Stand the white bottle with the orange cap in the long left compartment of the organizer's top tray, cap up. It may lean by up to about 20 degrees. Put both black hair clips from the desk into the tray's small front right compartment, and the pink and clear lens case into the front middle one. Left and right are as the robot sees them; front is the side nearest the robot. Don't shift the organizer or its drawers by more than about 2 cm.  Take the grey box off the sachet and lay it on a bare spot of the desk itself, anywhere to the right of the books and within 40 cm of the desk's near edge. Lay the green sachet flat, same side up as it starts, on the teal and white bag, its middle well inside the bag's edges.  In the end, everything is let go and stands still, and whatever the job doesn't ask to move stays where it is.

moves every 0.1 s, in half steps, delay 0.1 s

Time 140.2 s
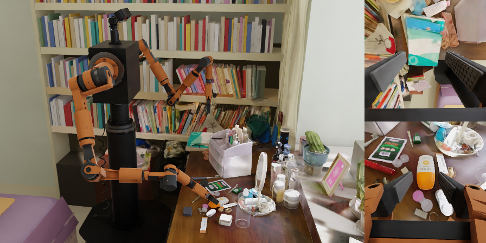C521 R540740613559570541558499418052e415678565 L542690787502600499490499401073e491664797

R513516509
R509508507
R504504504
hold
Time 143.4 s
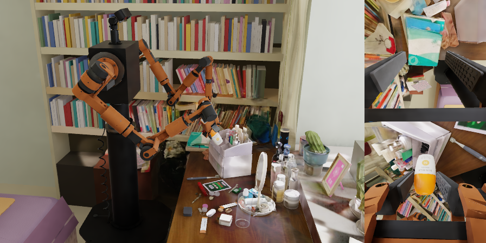C521 R543683685519572567423553465046e466668619 L542690787502600499490499401073e491664797

R530456624522542560490
R537468609517544551490
R539484593510542545490
R532502565505534536490e522466522
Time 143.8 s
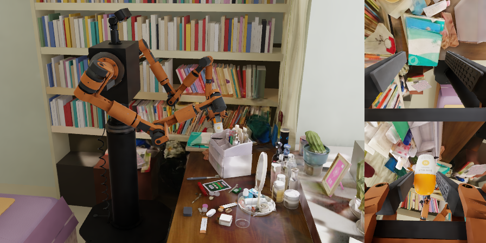C521 R550676708512569571401517501046e474657636 L542690787502600499490499401073e491664797

R524512546504526526490e516480504
R510530525503512514490
R499542514
R498536504
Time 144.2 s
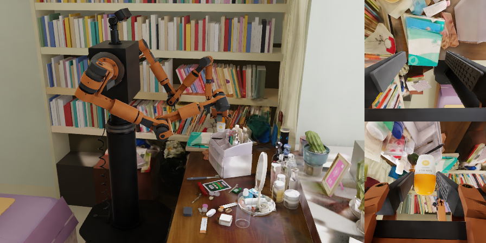C521 R555680716513569571401501516046e476653639 L542690787502600499490499401073e491664797

R502528498
R502516498e504508476
R500510500e505508473
R502506498
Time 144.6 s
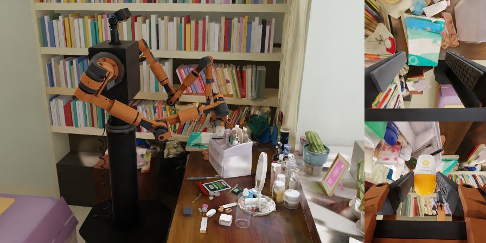C521 R554686717512569571401500516046e475655637 L542690787502600499490499401073e491664797

hold
hold
hold
R500518500498504500490
R502536500
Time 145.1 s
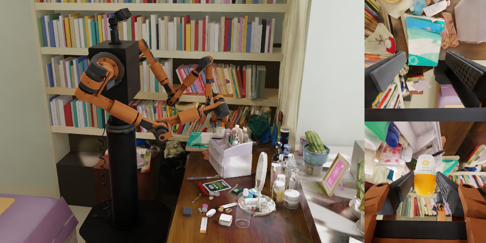C521 R555686717513569571401501517046e475656636 L542690787502600499490499401073e491664797

R500544500500502500490
R500544500
R498538500e494514482
R500530500e498512480
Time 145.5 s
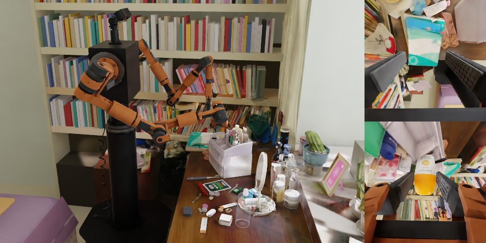C521 R555694717514569571402501518046e473659635 L542690787502600499490499401073e491664797

R500524498
R500514500
R500506500
hold
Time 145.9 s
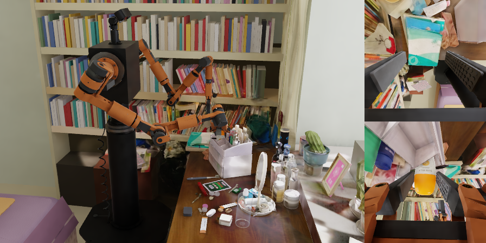C521 R555699717514569571402501518046e473660633 L542690787502600499490499401073e491664797

hold
hold
R500500500500500500514
R500500500500500500510
